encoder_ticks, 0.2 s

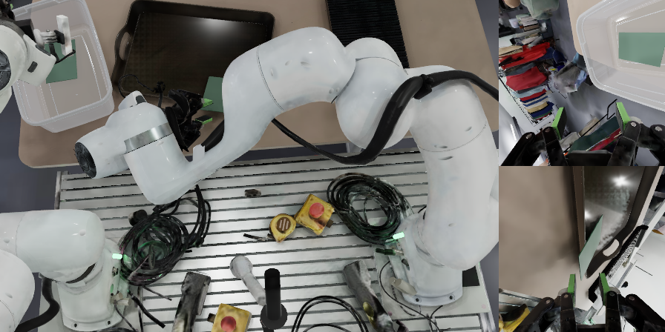R joints 42 45 48 -87 -65 72 35, 311 96 74, 54 -58 -61, 67 -14 73, 33. L joints -1 -45 13 -164 63 163 40, 455 475 241, 72 27 -64, -65 -6 -75, 73. Camera -174 13 1043, 33 -1 -94, -7 -100 -2
2521,2557,2589,1053,1303,2870,2445,33,2034,1541,2197,183,2759,3898,2505,73

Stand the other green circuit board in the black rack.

2514,2566,2575,1043,1294,2896,2449,33,2034,1541,2197,183,2759,3898,2505,73
